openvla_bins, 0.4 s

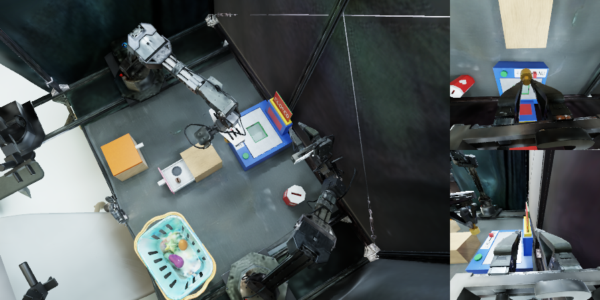R 246 -77 1061, -50 -83 26, 87 -47 14, 29. L 16 -55 1090, 0 30 96, -56 -79 24, 18. Camera 1193, 0 -30 -95

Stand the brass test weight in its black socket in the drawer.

128 128 128 128 128 128 127 96 141 114 128 128 128 48
